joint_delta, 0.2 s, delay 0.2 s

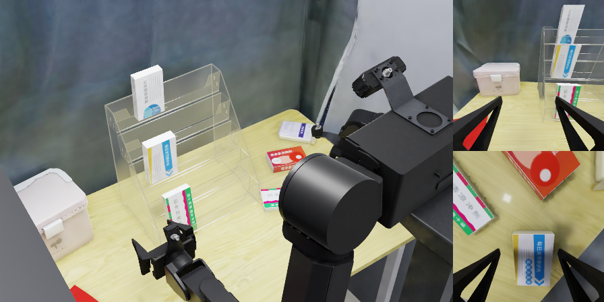R joints -10 17 -7 -75 -16 35 77, 398 -309 48, 18 11 -98, 42 -91 -3, 99. L joints -10 -18 -6 92 18 3 10, 420 274 177, 100 -4 0, -4 -100 2, 89. Camera -417 740 1270, 58 -47 -67, -63 -78 0

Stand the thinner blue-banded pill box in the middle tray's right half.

R487505525565544496441500 L500500500500500500500502
